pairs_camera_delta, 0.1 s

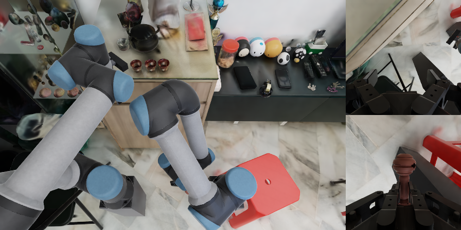R 70 392 1116, 37 63 68, 88 -47 -4, 13. L -250 -78 808, -3 53 85, 74 58 -34, 85. Camera 1104, 2 -51 -86

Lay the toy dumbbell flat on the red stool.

R: position x=+19 y=-56 z=+7 rotation rx=+5.0 ry=+8.4 rz=+10.9 grip=-13
